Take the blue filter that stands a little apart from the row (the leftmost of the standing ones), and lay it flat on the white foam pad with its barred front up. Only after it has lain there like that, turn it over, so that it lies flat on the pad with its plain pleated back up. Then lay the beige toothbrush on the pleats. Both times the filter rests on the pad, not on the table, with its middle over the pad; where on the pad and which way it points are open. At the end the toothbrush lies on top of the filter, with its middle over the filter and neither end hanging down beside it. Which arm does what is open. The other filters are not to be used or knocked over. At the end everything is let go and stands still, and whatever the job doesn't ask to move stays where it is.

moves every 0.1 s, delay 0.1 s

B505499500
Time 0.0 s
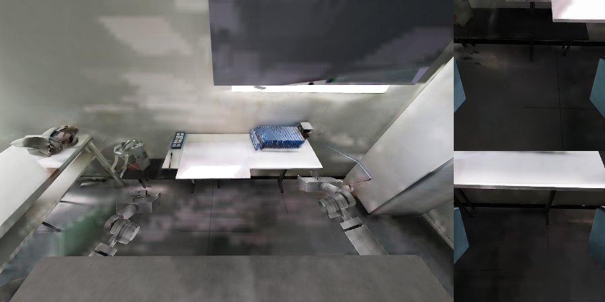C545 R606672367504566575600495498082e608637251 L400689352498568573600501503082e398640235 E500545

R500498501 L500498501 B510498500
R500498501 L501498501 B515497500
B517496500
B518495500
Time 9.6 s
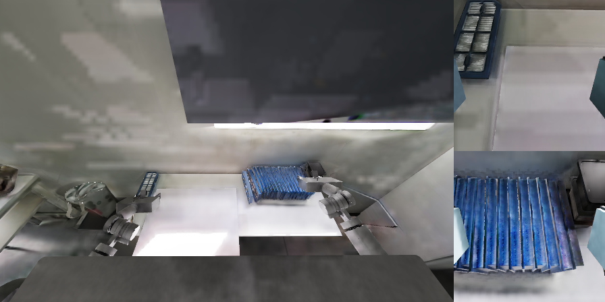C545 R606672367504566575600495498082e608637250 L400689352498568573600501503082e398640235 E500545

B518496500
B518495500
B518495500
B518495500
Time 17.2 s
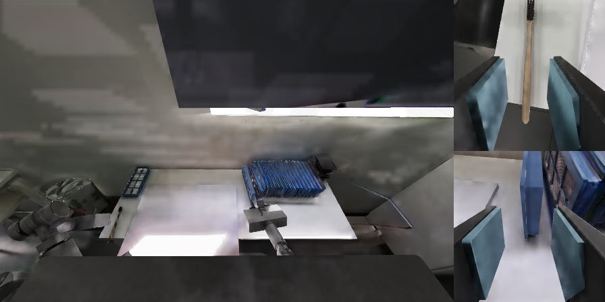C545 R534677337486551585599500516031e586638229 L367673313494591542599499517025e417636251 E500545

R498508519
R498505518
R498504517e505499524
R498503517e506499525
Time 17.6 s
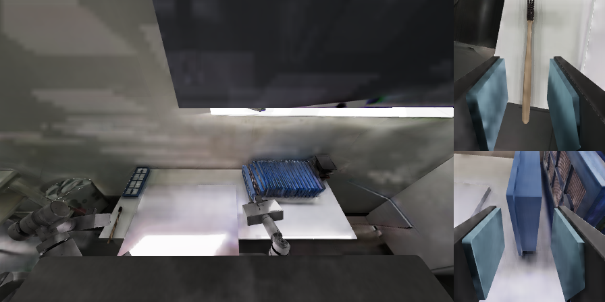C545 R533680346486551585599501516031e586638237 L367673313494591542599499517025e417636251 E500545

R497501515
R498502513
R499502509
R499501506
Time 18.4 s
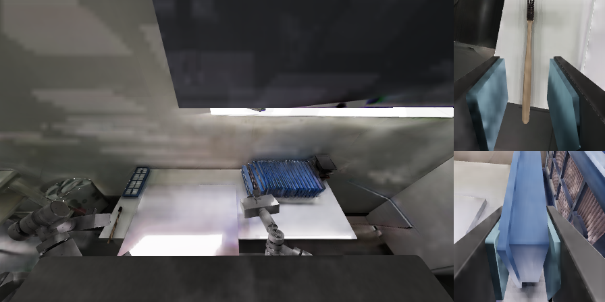C545 R532681352487550585599500515017e587637246 L367673313494591542599499517025e417636251 E500545

R500501500500500500484
hold
hold
hold
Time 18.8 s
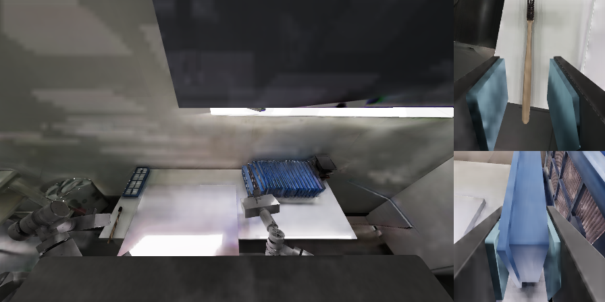C545 R532681352487550586599500515017e587637246 L367673313494591542599499517025e417636251 E500545

hold
R500497499
R500494498
R499489492499500502490
R498485487498500503490
R496484478497498507490e514503488
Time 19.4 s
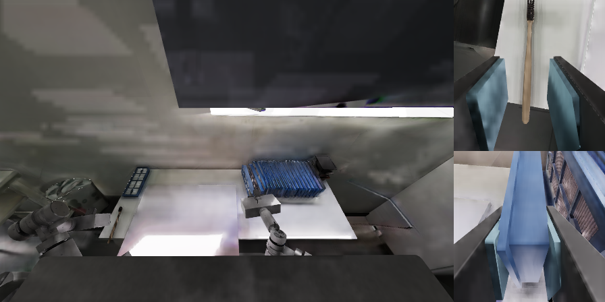C545 R532676349485551585599502516017e589638243 L367673313494591542599499517025e417636251 E500545

R495485471496497512490e520504483
R495490465494496516490
R494494461492495520490
R495499462491495521490
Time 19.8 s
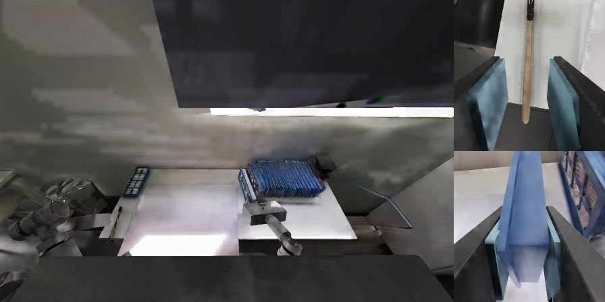C545 R529671334468553578594528520017e598638234 L367673313494591542599499517025e417636251 E500545

R496502464490495522490
R497502466490495523490
R497502467491495523490
R498503467491494522490
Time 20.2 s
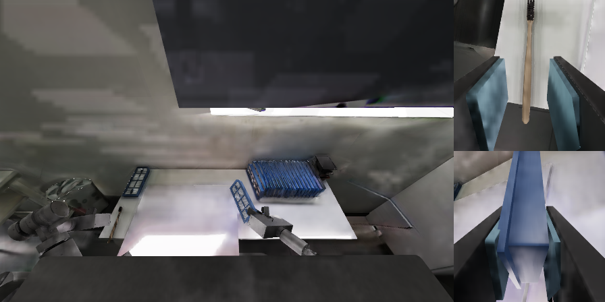C545 R526671319443547568576562520017e610637224 L367673313494591542599499517025e417636251 E500545

R497503467490494522490
R498503468490495522490
R497503468491495522490
R496503468491494523490
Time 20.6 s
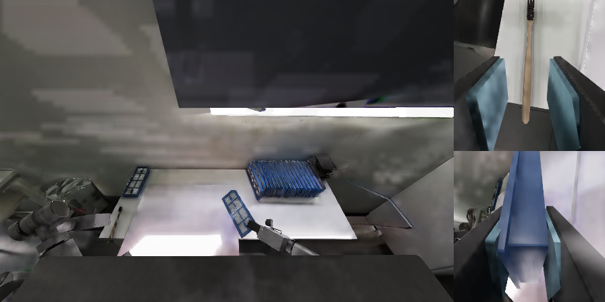C545 R524670305423531556546587515017e620634219 L367673313494591542599499517025e417636251 E500545

R497505469490495522490
R498509474492495520490
R498515479493495519490
R499518487494496515490
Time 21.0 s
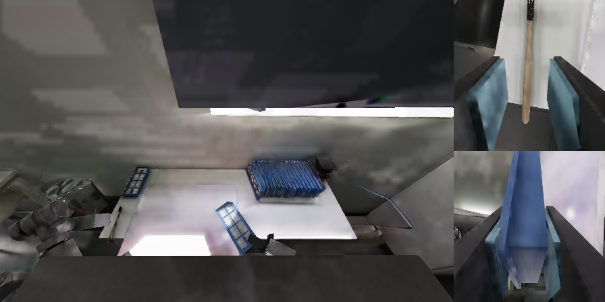C545 R522673293412509547513599505017e623633220 L367673313494591542599499517025e417636251 E500545

R501521494495497511490
R500517497497498507490
R500511499498499504490
R500505500
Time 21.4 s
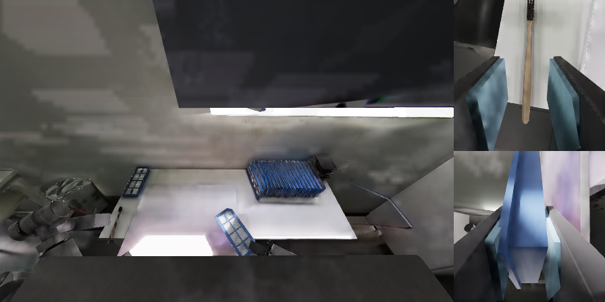C545 R523680291410502544502600500017e620634225 L367673313494591542599499517025e417636251 E500545

R500502501
hold
hold
hold
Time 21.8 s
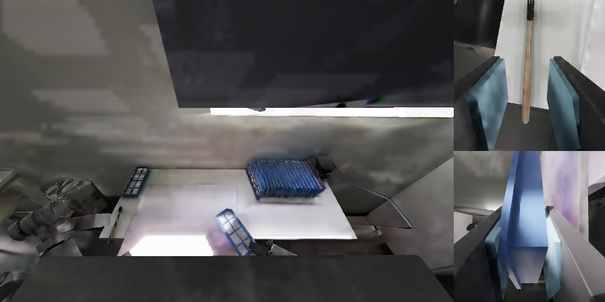C545 R523680291410501544501600500017e618635227 L367673313494591542599499517025e417636251 E500545

hold
R498503501
R497505502
R495509503
R492512504
R492515504
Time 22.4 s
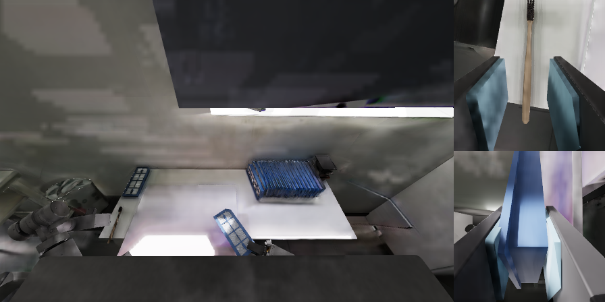C545 R520684292410501544500600499017e615636229 L367673313494591542599499517025e417636251 E500545

R493514504
R496512503
R497509502
R499506501
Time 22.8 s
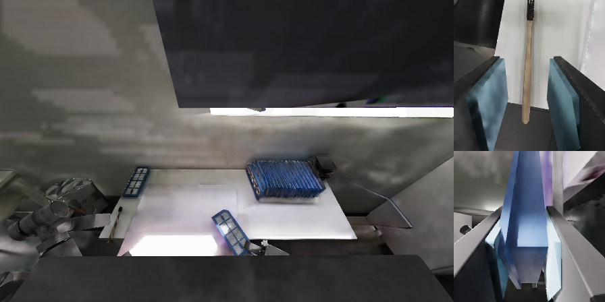C545 R519688294410501544500600499017e609637232 L367673313494591542599499517025e417636251 E500545

R500503500
R500501500501500500530
R499501500501500500530
R499501500500500500520
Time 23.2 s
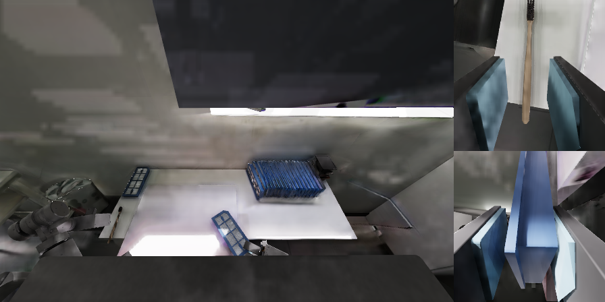C545 R518689294410500544500600500035e607638233 L367673313494591542599499517025e417636251 E500545

hold
hold
hold
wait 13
R501503500500499500484
